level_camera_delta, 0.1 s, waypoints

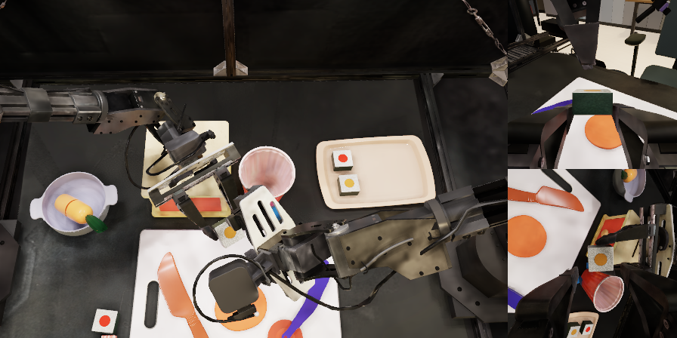R -7 664 216, -51 80 31, -47 -56 68, 51. L -32 704 246, 52 25 -82, -84 0 -54, 36. Camera 866, 2 90 44, 100 -2 0

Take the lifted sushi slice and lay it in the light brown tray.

R481529514499502501501 L500500500500500500486
